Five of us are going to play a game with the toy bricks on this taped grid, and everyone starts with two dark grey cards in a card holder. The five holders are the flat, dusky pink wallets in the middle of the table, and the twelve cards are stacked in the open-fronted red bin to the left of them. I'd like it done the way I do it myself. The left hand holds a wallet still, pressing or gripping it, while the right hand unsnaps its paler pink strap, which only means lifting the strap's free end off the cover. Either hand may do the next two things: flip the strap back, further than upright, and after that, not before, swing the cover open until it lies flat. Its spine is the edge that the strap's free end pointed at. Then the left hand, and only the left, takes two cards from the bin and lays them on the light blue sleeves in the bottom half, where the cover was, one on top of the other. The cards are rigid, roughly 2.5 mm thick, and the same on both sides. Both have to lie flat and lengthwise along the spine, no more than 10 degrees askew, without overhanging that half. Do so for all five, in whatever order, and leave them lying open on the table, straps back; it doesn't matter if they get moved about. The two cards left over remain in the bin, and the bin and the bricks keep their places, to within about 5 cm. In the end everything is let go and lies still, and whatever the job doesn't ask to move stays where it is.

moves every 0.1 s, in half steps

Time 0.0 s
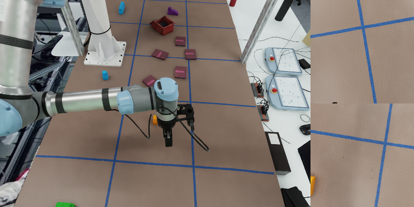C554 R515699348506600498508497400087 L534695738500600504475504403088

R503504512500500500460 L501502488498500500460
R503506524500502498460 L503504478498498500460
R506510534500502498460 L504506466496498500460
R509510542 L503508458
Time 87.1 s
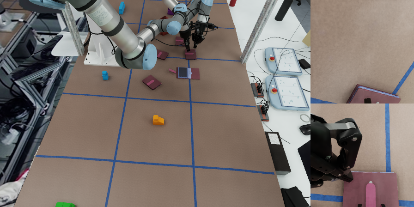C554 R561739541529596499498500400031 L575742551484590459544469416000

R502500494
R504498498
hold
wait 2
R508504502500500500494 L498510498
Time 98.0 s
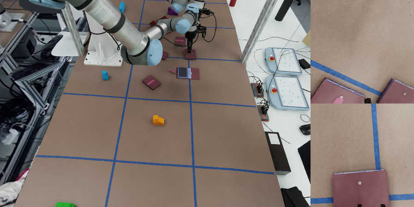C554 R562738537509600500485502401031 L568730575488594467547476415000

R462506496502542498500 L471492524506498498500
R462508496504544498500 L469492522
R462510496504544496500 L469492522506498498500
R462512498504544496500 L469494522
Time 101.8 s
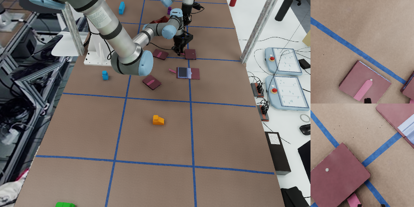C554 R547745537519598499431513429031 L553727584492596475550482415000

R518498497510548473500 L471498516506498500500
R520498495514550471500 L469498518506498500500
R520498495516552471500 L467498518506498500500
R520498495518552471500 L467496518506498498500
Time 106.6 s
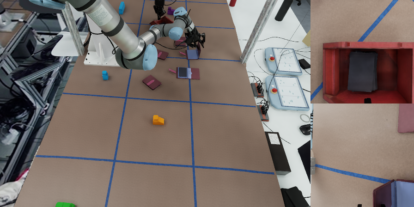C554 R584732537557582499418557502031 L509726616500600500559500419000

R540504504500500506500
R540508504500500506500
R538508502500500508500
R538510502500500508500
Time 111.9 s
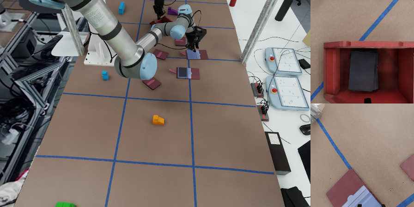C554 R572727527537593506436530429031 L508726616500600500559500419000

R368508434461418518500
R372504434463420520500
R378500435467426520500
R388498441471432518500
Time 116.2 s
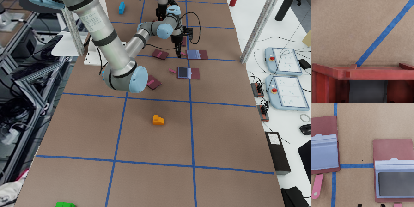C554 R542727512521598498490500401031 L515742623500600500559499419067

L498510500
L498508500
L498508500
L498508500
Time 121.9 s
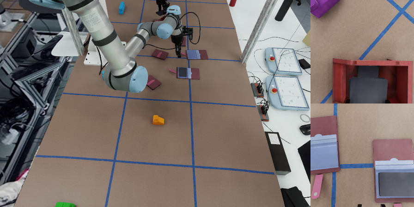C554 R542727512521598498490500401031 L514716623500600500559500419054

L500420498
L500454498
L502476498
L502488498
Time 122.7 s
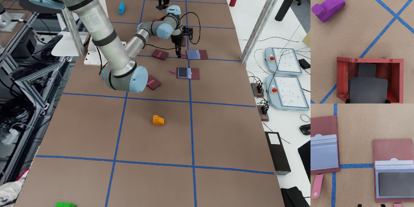C554 R542727512521598498490500401031 L514705623500600500559500419054

L502510500
L500510500
L498508500
L498506500
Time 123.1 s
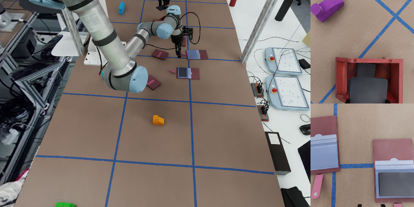C554 R542727512521598498490500401031 L515706623500600500559500419054

L498504502
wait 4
L502506498500498502490
L515516487500494502490
L532532470500488500490
L557548446500480500490
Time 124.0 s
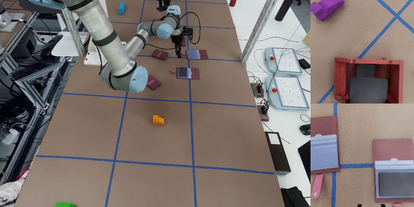C554 R542727512521598498490500401031 L516708622500600500561500421054

L580566425500472500490
L598582400500464500490
L615594379500456500490
L628600358500450500490
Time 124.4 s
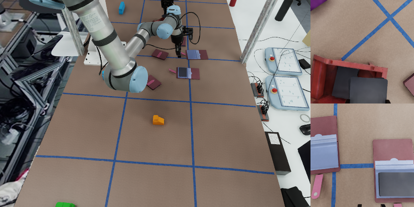C554 R542727512521598498490500401031 L527717611500600500571500430054

L637600339500444500490
L642596323500440500490
L641590311500438500490
L636578303500436500490
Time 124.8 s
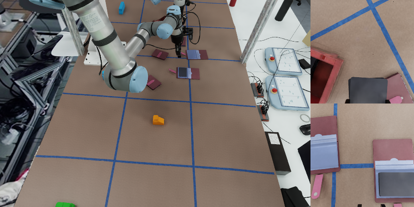C554 R542727512521598498490500401031 L544730591500600500586501449054

L628566298500436500490
L618552299500438500490
L606538305500440498490
L593524314500442498490
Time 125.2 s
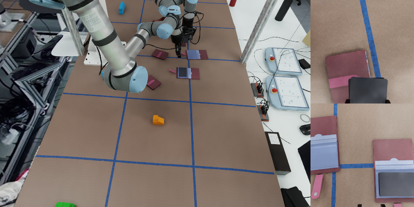C554 R542727512521598498490500401031 L559737568500600501596500474054

L580512329498446498490
L565504348498452500490
L552498369498458500490
L540494393500468500490
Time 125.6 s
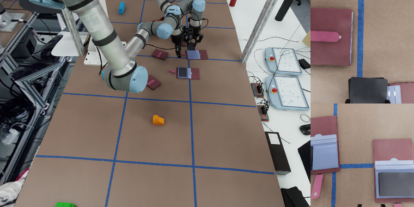C554 R542727512521598498490500401031 L567739551500600500600500492054

L525492420500476500490
L515492447500486500490
L508494467500492500490
L503496482
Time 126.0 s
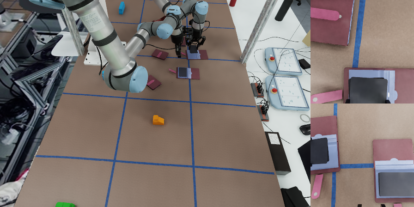C554 R542727512521598498490500401031 L570738542500600500600500502054

L501496488
L500496492
L500496494
L500496494
L500496494
L500496494
L500496494
L500496494
L500498496
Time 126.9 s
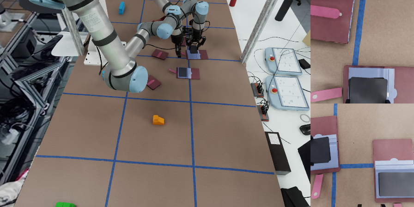C554 R542727512521598498490500401031 L570738542500600500600500503054

hold
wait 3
L498512500
L496524500
L496528502500502500490
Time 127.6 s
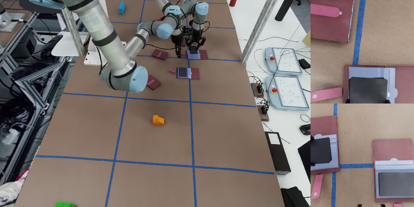C554 R542727512521598498490500401031 L570739541500600500600500503054

L496534502
L496538502
L496536502
L498532502
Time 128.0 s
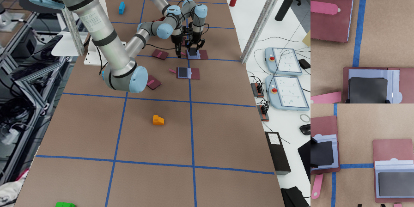C554 R542727512521598498490500401031 L569743542500600500600500502054

L498528502
L500524500
L500522500
L500518500
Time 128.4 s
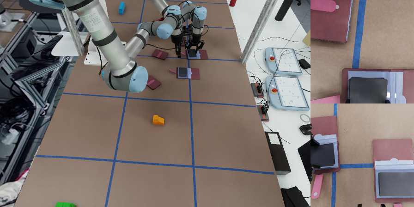C554 R542727512521598498490500401031 L569746542500600500600500502054

L500514500
L500510500500502500514
L500506500500502500511
L500502500500502500511
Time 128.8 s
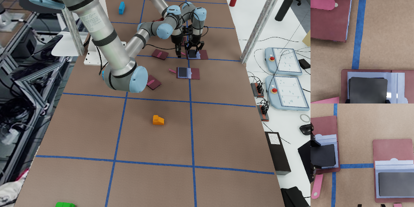C554 R542727512521598498490500401031 L569748542500600500600500501054

L500500500500500500511
L500500500500500500511
hold
hold
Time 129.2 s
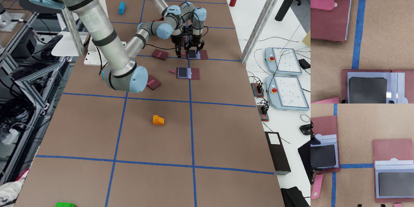C554 R542727512521598498490500401031 L569748542500600500600500501065

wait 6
L500488500
L500476500
L500448500500500500460
L502424504500500500460
L504396508500500500460
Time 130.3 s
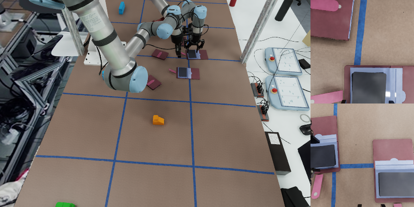C554 R542727512521598498490500401031 L569743541500600500600500501061

L505374510
L504398508500500500460
L504426508500500500460
L504458508500500500474
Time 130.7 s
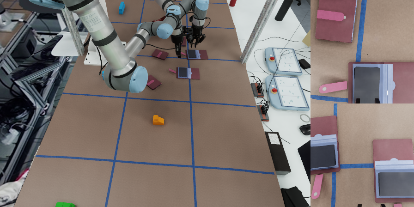C554 R542727512521598498490500401031 L569730541500600500600500501023

L504480508500500500475
L504490508500500500480
L504496508500500500492
L504498508
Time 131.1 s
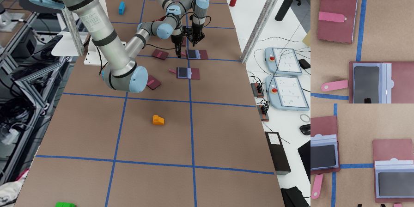C554 R542727512521598498490500401031 L569728541500600500600500501000

L502500508
L502500508
L502500508
L504500508
L504500508
L504500506
L504500506
L502500506
L502500506
L502500504
L502500504
L502500504
L502500504
L502500504
L502500504
L502500504
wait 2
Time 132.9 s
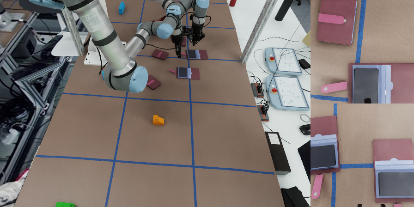C554 R542727512521598498490500401031 L569728542500600500600500501000

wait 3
L500504504500502500500
L499514520496510504500
L499528544491524511500
L498544574483538517500
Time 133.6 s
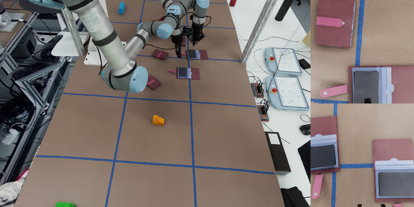C554 R542727512521598498490500401031 L569729543499600499600501499000

L494556603475554522500
L490562631465564524500
L483562653459574524500
L474554668453578523500
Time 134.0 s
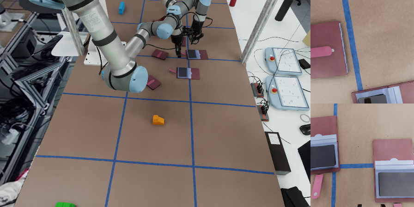C554 R542727512521598498490500401031 L569736556488599490596509475000

L468544674449580519500
L462532673447576515500
L460520661449570513500
L462512639454558509500
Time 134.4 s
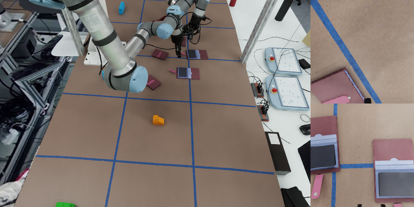C554 R542727512521598498490500401031 L564741578473593474580507441000

L468506604466544506500
L478502569478528503500
L486500541486516501500
L493500520492508500500
